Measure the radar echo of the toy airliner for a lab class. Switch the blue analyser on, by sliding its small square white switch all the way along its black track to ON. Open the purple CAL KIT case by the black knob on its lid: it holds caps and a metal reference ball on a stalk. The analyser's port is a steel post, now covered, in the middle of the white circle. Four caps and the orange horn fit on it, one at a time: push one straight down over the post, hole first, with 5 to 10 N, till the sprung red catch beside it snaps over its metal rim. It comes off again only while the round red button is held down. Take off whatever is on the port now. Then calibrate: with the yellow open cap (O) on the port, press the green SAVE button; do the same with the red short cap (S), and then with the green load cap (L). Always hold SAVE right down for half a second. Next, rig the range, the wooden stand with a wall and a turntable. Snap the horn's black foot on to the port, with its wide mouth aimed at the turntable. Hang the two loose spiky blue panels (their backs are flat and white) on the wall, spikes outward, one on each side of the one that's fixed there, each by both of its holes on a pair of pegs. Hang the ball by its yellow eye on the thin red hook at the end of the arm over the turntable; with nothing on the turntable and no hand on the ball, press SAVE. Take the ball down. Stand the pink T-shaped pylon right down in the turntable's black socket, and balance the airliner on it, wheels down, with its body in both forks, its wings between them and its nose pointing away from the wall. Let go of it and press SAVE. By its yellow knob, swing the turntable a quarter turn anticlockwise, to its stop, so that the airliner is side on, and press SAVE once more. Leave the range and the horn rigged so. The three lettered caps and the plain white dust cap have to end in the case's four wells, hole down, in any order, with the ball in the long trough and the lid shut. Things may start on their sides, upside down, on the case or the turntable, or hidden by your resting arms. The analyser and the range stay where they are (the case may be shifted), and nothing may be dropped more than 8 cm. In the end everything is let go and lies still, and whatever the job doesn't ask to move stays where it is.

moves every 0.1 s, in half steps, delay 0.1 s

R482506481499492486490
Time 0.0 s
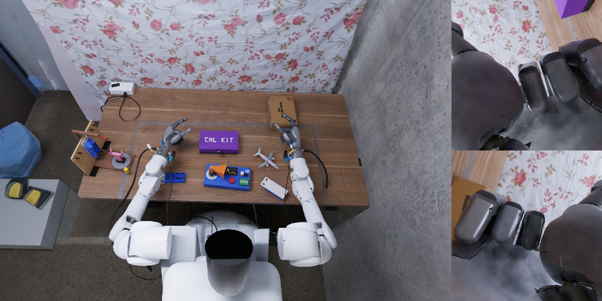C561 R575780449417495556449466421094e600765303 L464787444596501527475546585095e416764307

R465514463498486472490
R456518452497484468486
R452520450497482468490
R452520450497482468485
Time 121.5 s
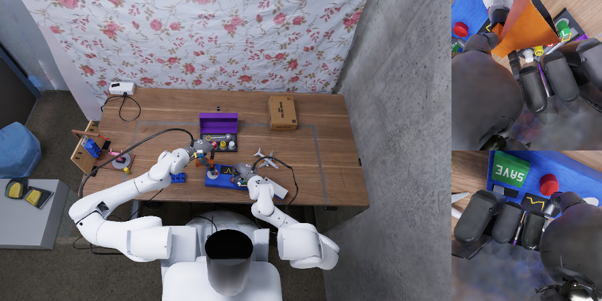C561 R518806385470595492473484405000e600767293 L492787395504599490518509598017e391733316

L508514495498506502490
L504510498
L504504500
hold
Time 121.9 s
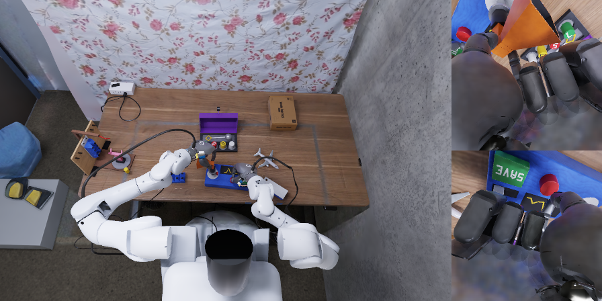C561 R518806385470595492473484405000e600767293 L493789394503599489521511597017e392734317

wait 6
L498506498
L498512496
L498514496502500500490
L496510496
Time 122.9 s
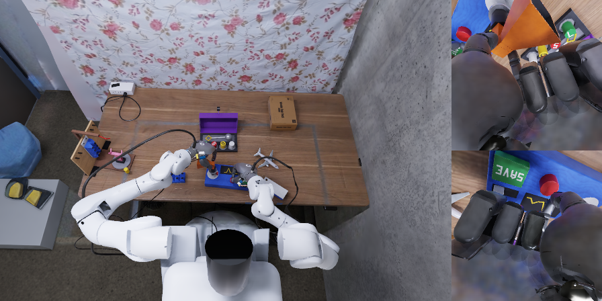C561 R518806385470595492473484405000e600767293 L493790394503599489521510597017e392735317

L496506498
L498502498
hold
L500506500
L500510500
L500514498
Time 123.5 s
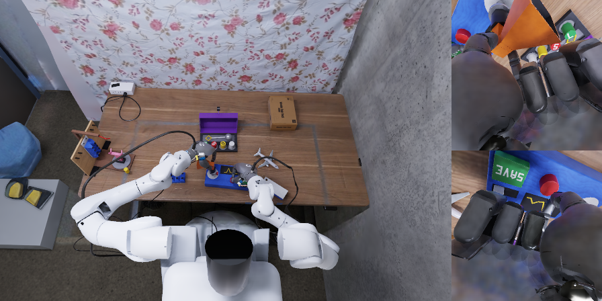C561 R518806385470595492473484405000e600767293 L493791394503599490521509597017e392735316

L500514498
L500514498
L500516498
L500514498
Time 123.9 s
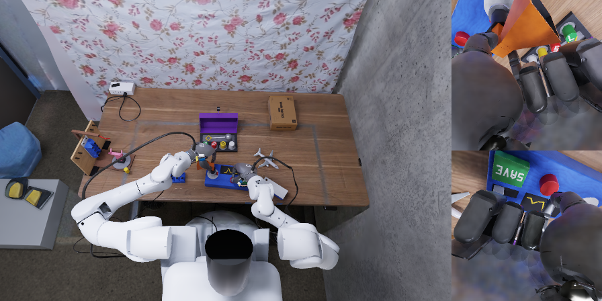C561 R518806385470595492473484405000e600767293 L493793394503599490521509597017e392735315

L500514498
L500516498
L500516498
L500516498
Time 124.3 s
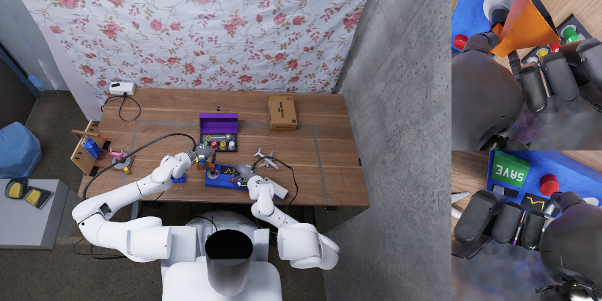C561 R518806385470595492473484405000e600767293 L493795394503599490521509597017e392736315

L500516498
L500514498
L500516498
L500518498
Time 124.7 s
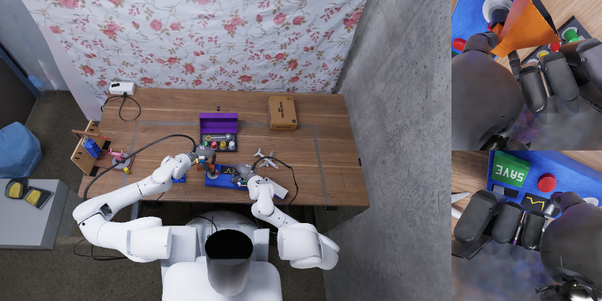C561 R518806385470595492473484405000e600767293 L493798394503599490521509597017e392737315

L500516498
L500510498
L500500500
hold
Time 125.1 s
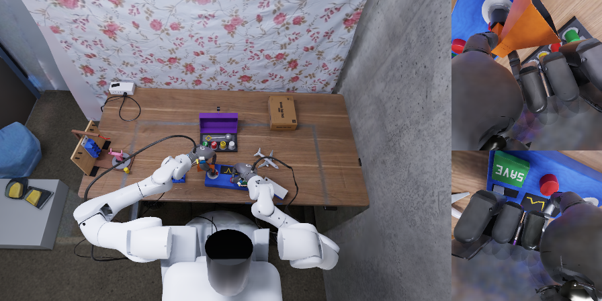C561 R518806385470595492473484405000e600767293 L493799394503599490522509597017e393738315

hold
hold
hold
L500502500500500500514
L500502500502500500505
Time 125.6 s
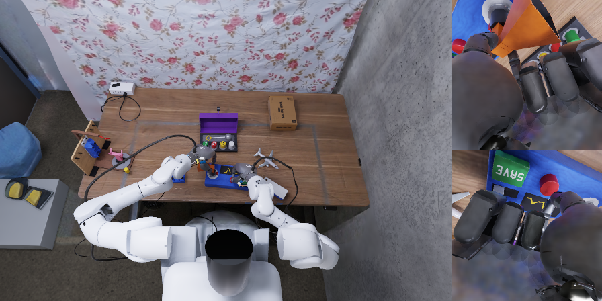C561 R518806385470595492473484405000e600767293 L493799394503599490521509597017e393738315

hold
hold
hold
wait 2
L500500500500500500519
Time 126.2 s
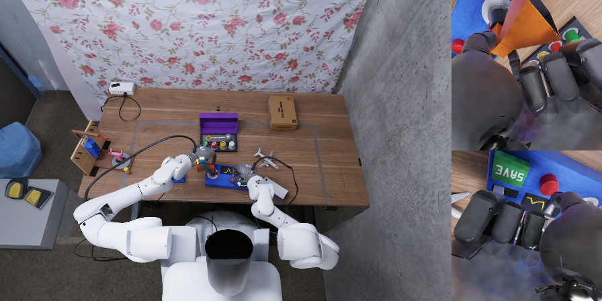C561 R518806385470595492473484405000e600767293 L493799394503600491521509597020e393738315

L500500500500500500519
L500500500500500500510
hold
hold
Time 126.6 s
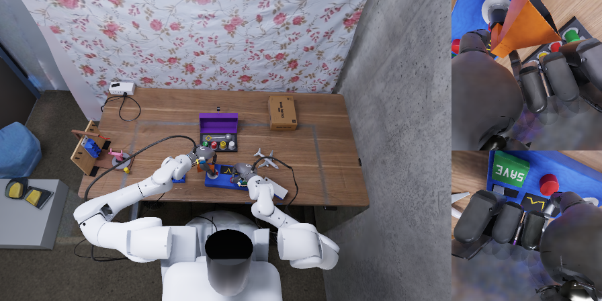C561 R518806385470595492473484405000e600767293 L493799394503600491521509597035e393737315

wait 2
L498480502
L498460504
L499444510
L499440512
L469438509505486494500
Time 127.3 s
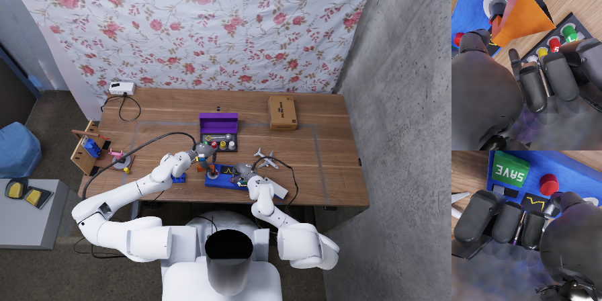C561 R518806385470595492473484405000e600767293 L493792394503599490521509597035e391735314

L440434507511472487500
L424448502511468487500
L428460498509472489500
L444474499505480494500
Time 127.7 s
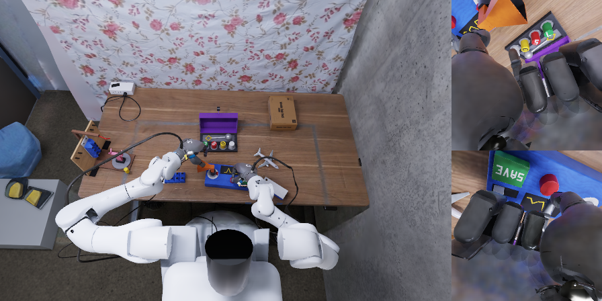C561 R518806385470595492473484405000e600767293 L483781395513599497505502600035e385725307

L442478497507480491500e482428451
L434478498507476487500e488440429
L441484495505480492500
L433486496507476485500e501540398
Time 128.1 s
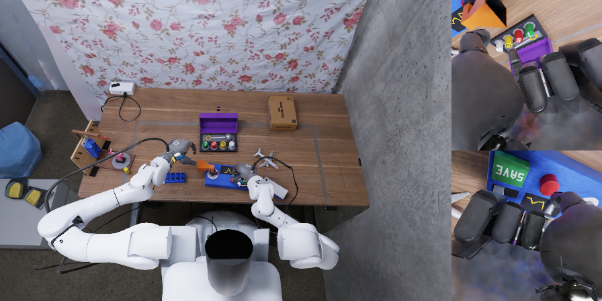C561 R518806385470595492473484405000e600767293 L472777395520598504491498600035e382715296

L419486495508472481500e511582369
L421496493504472482500
L419506493501474484500
L429502496505478484500
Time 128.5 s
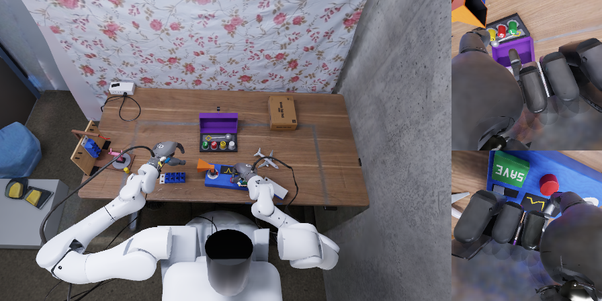C561 R518806385470595492473484405000e600767293 L460774395528595512475495597035e383724278

L434504498505478486500
L433510496503478486500
L429512496505478484500
L430514498505478484500e531530439
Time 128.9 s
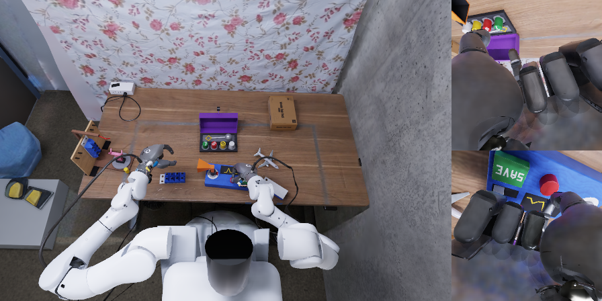C561 R518806385470595492473484405000e600767293 L448775394536591520462495592035e387729264

L429518496503478484505e532530445
L428518498505476484505
L430520498505478486500
L432524498505478486500
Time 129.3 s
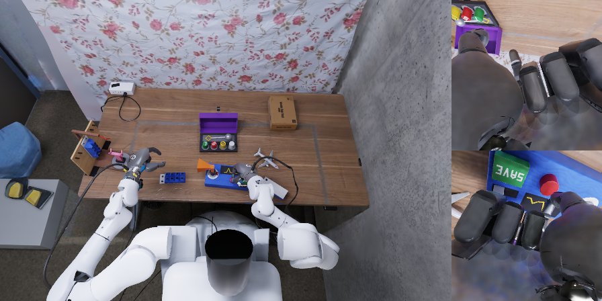C561 R518806385470595492473484405000e600767293 L434778394542586528448497585038e393734254

L428526498505478484500
L430528498503478484500
L430530498503478486500
L430528502505478488500
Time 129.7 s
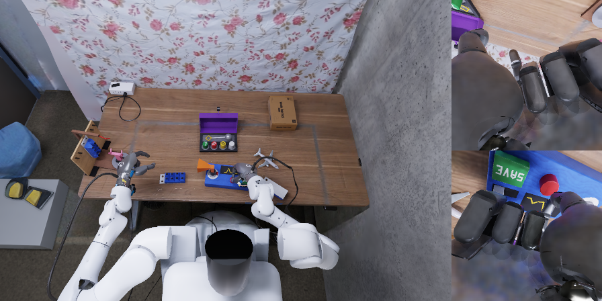C561 R518806385470595492473484405000e600767293 L421783393546581537436501577039e399738249

L428532502507476485500
L430532504507476487500
L430534504507476487500
L432532506507478487500
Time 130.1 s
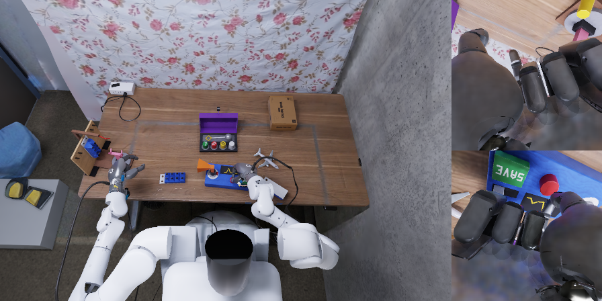C561 R518806385470595492473484405000e600767293 L407789394545575548425503566039e403743247

L430532508509476489500
L431530512509476491500
L435530511509476489500
L435530513511476491500
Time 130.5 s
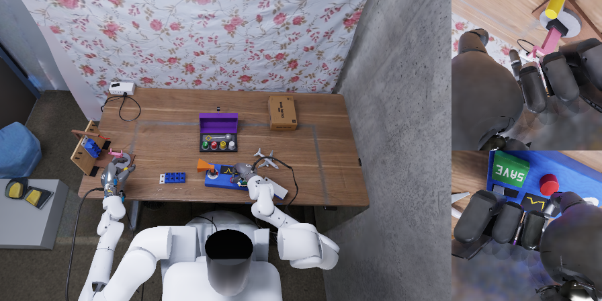C561 R518806385470595492473484405000e600767293 L394795395541569559416505553039e408750249

L433530516513474493500
L441528515512478495500
L443524519514478495500
L446518521514478497500
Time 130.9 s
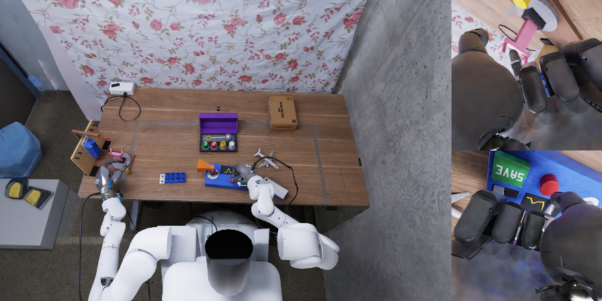C561 R518806385470595492473484405000e600767293 L381800398533562571408504539039e413756254

L453518518512480497500
L471512512510488497500
L477508512510490499500
L477506512508490501500
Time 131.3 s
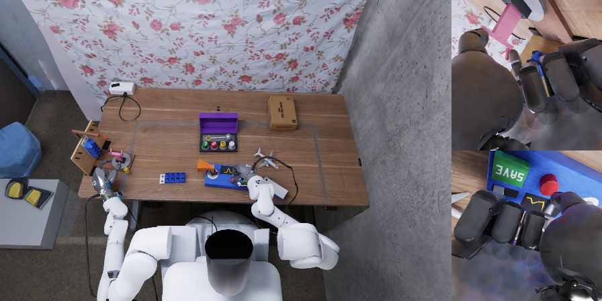C561 R518806385470595492473484405000e600767293 L373803400525556579404503529039e416762260

L479506512508490499500
L485506509506492500500
L487506509506494500500
L487504509506494500500
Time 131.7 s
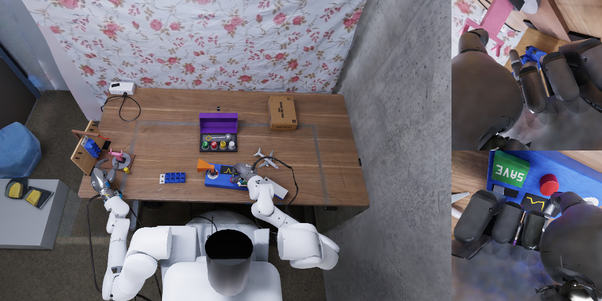C561 R518806385470595492473484405000e600767293 L369804402520553582403501523039e418764264

L487504507506494500500
L489504507506494500500
L490502505
L496502504
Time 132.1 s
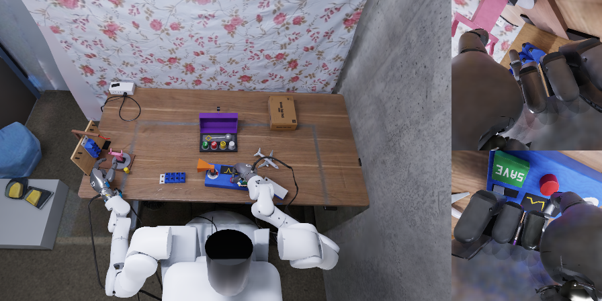C561 R518806385470595492473484405000e600767293 L366805403517550585402500519039e419766267

hold
hold
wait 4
L521512508500498500500
L540524519500496500500
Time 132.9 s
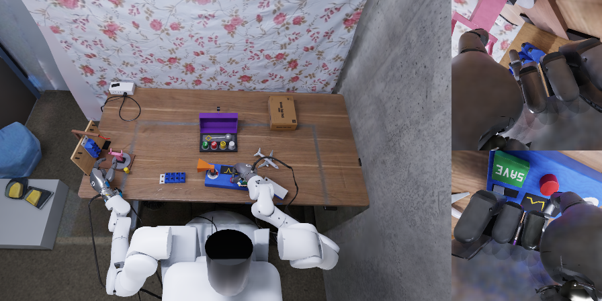C561 R518806385470595492473484405000e600767293 L366805404516550585402500519039e420767269

L543532537
L530528546
L513516535
L506508522
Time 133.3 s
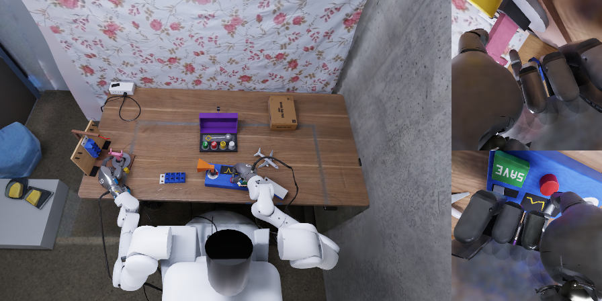C561 R518806385470595492473484405000e600767293 L373811410515550585402500517039e423769274

L501506514
L501504508500498500481
L500502504500498500481
L500502500498500500492
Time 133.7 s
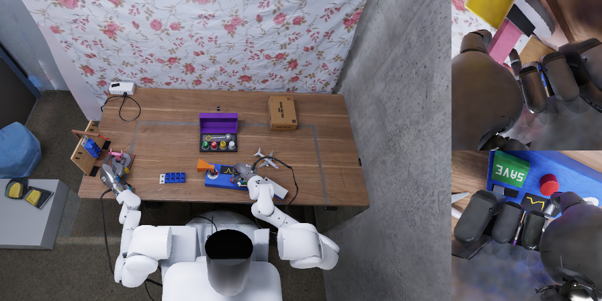C561 R518806385470595492473484405000e600767293 L373811413515549586401500517027e424770277

hold
hold
hold
hold
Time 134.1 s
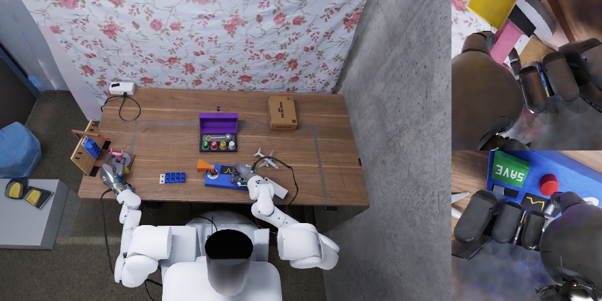C561 R518806385470595492473484405000e600767293 L373811413515550586401500517023e424770277

L500502498500500500478
L500502498500500500478
L500502498500500500480
L500502498500500500480
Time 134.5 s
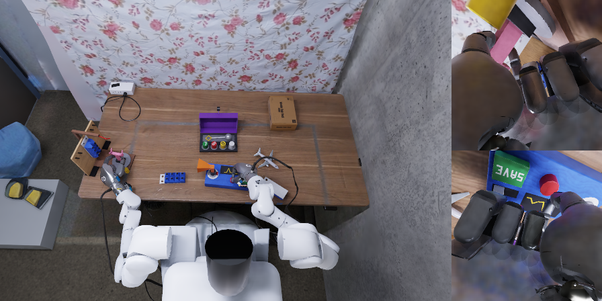C561 R518806385470595492473484405000e600767293 L373811413515550585401500517023e423770277

L500502498500500500480
L500486500
L500468500
L500454500
L498448502
L498466502
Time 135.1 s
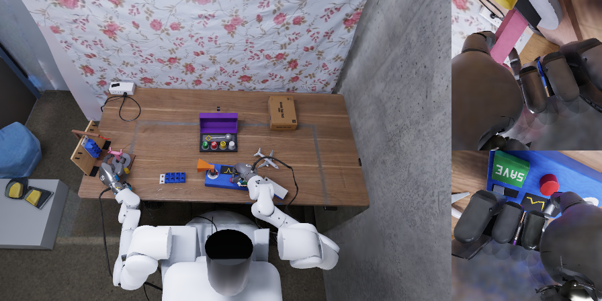C561 R518806385470595492473484405000e600767293 L373808412515551585401500517023e423769274

L498482504
L500492502
L500492502
L500492504
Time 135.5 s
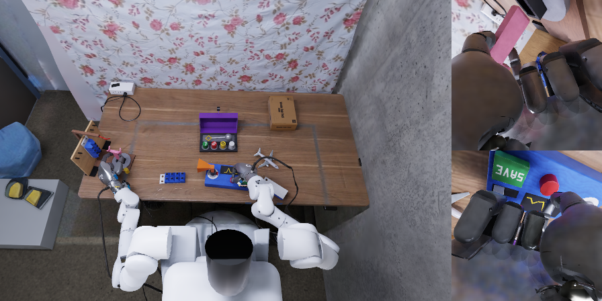C561 R518806385470595492473484405000e600767293 L373805412515550585401500517023e423769273

L498492504
L498494502
L498494502
L500496502
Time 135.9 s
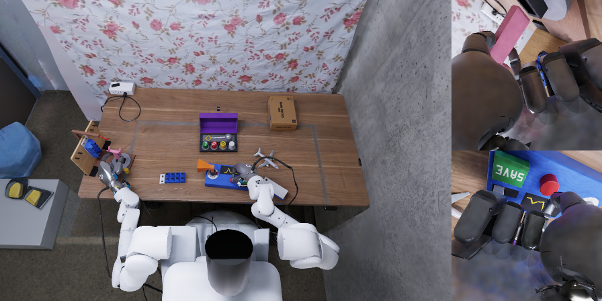C561 R518806385470595492473484405000e600767293 L373804412515550585401500517023e423769273

hold
hold
hold
L511496507489508509490
L523492512477516518490
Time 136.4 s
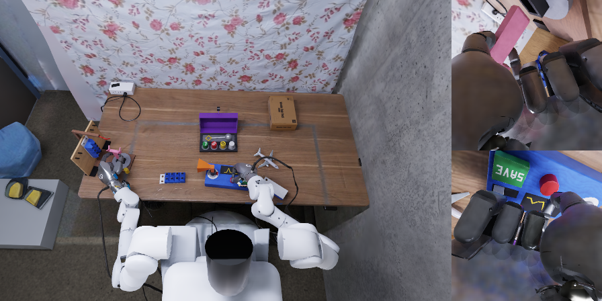C561 R518806385470595492473484405000e600767293 L373804412515550585401500517023e423769273

L529486514474522524490
L533488511474522524490
L531492509474522524490
L533494509476522524490
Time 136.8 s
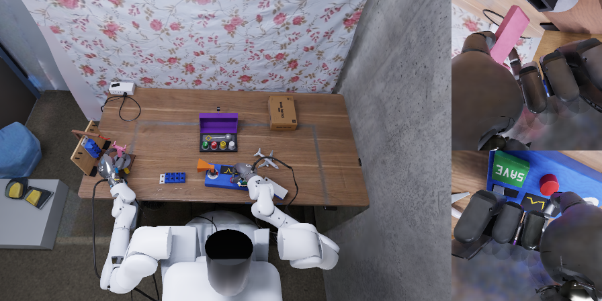C561 R518806385470595492473484405000e600767293 L378802415517567572406489532023e414764271

L533496507476520526490
L535498509474520526490
L535500509474520526490
L535500509476522528490
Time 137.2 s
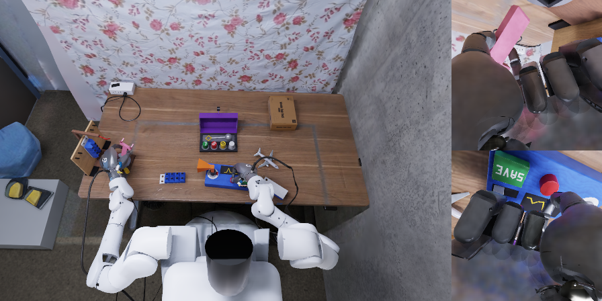C561 R518806385470595492473484405000e600767293 L384801418513581557414480547023e405758272

L537504509476520528490
L537506509476520526490
L539506513476520526490
L537508515474520528490
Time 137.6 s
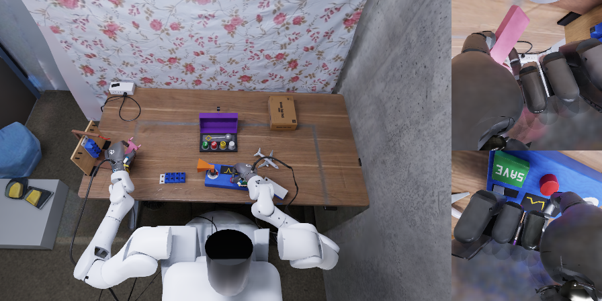C561 R518806385470595492473484405000e600767293 L391801419503591541426475562023e398751276

L541510515474520526490
L543512514476520526490
L544514516474518526490
L544518516474518526490
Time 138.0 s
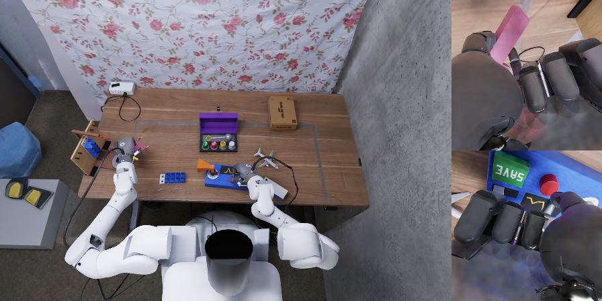C561 R518806385470595492473484405000e600767293 L398804422490597523440475576023e392744286

L546518520474518524490
L546522520474518524490
L546524522474518524490
L546524524472518522490
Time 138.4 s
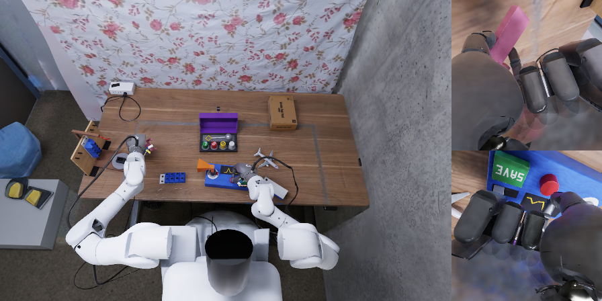C561 R518806385470595492473484405000e600767293 L407808425475597507453482587023e391741299

L548526524472518520490
L546522524477516518490
L536518519483512511490
L523522512490506505490
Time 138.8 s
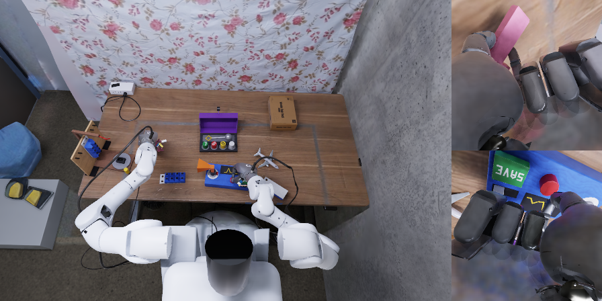C561 R518806385470595492473484405000e600767293 L414813428462592494464491593023e394742311

L509524507496502504490
L506526501496502502490
L508522499
L504518502498502502490
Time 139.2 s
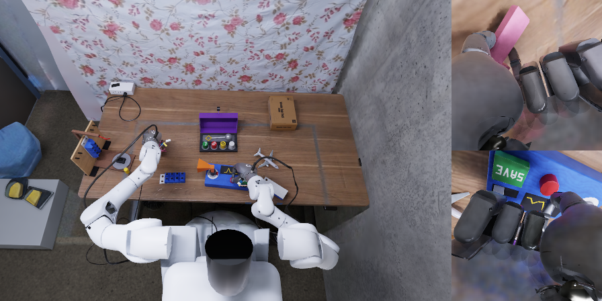C561 R518806385470595492473484405000e600767293 L417817429459591491468495594023e397744315

L504518502
L506518501498502502490
L506518501
L504512502
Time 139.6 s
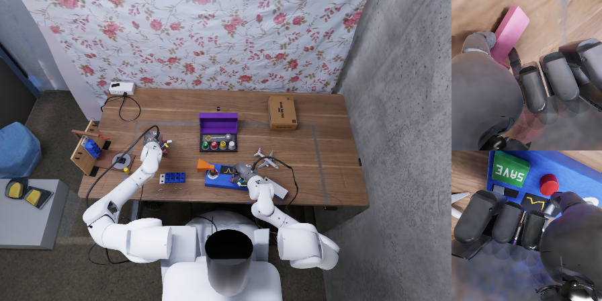C561 R518806385470595492473484405000e600767293 L417820430458590490468496595023e398745315

L502506500
hold
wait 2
L502508500
L502512500
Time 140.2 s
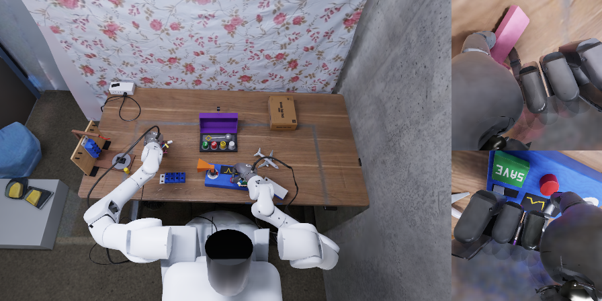C561 R518806385470595492473484405000e600767293 L417821430458590490469496595023e399745316

L502516498
L502518498
L502514496
L502508496
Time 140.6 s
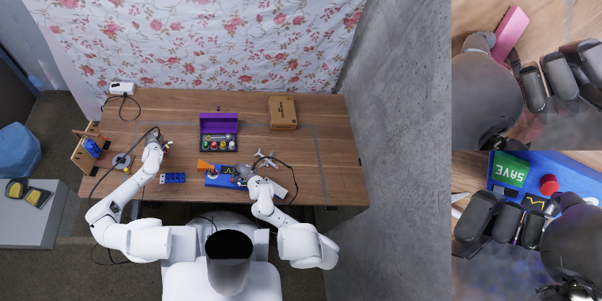C561 R518806385470595492473484405000e600767293 L418823430458590491469495595023e399746316

L500504498
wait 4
L500502498498500500514
hold
hold
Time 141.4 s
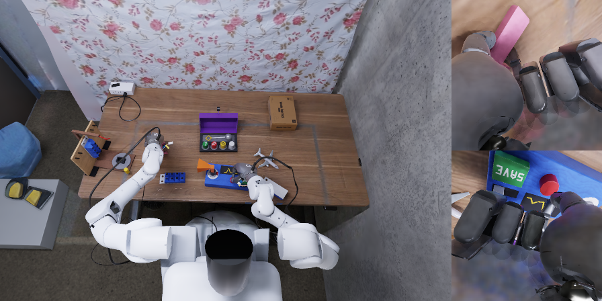C561 R518806385470595492473484405000e600767293 L418824430458590490469496595026e399746316

L500498500500500500491
L500498500500500500489
L500498500500500500495
hold
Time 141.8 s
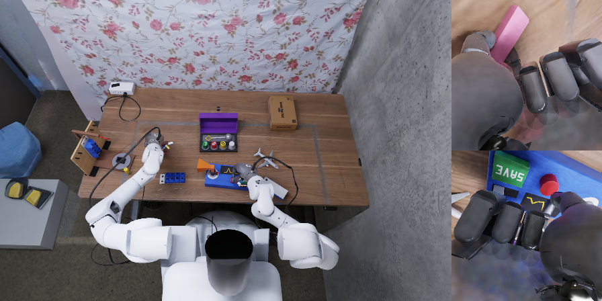C561 R518806385470595492473484405000e600767293 L418824430458590490469496595024e399746316

hold
hold
L500500502500500500522
L500500502500500500522
L500500500500500500512
